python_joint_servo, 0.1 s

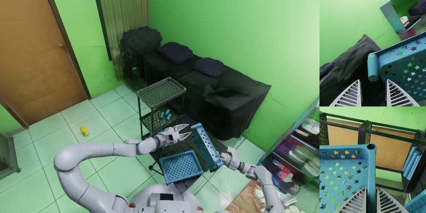R joints -58 -74 2 -82 115 -66 54, 461 -230 186, 38 92 8, 19 0 -98, 13. L joints -102 53 145 -144 -80 -1 18, 494 -103 359, 59 -78 -24, -73 -38 -57, 40. Camera -125 59 1187, 70 2 -72, 5 -100 2
right.servo_j([-1.006, -1.293, 0.032, -1.427, 2.009, -1.151, 0.947])
right.gripper.move(0.013)
left.servo_j([-1.786, 0.926, 2.537, -2.508, -1.398, -0.018, 0.320])
left.gripper.move(0.040)

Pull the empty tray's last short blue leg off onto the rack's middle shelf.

right.gripper.move(0.000)
left.servo_j([-1.771, 0.906, 2.519, -2.497, -1.410, -0.023, 0.327])
left.gripper.move(0.041)
